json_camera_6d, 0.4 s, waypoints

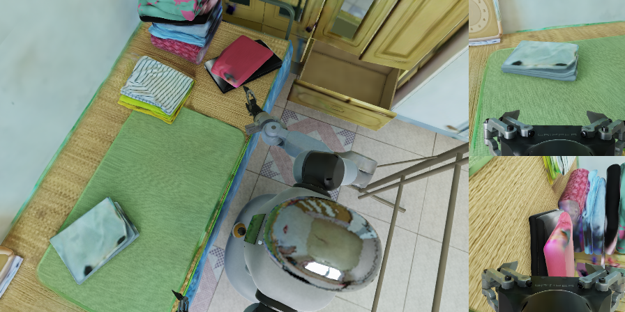R 49 -295 1291, -37 -70 62, -15 -61 -78, 103. L -255 516 941, -66 -28 70, 60 -76 26, 103. Camera 1233, 0 -30 -95
{"right": {"position": [0.049, -0.295, 1.291], "rotation": [-0.918, 0.378, -0.121, -0.148, -0.609, -0.779], "gripper": 0.103}, "left": {"position": [-0.255, 0.516, 0.941], "rotation": [-0.456, -0.588, -0.668, 0.600, -0.757, 0.258], "gripper": 0.103}}

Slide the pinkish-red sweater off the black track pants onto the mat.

{"right": {"position": [0.027, -0.331, 1.321], "rotation": [-0.927, 0.356, -0.115, -0.139, -0.614, -0.777], "gripper": 0.097}, "left": {"position": [-0.255, 0.516, 0.941], "rotation": [-0.456, -0.588, -0.668, 0.600, -0.757, 0.258], "gripper": 0.103}}
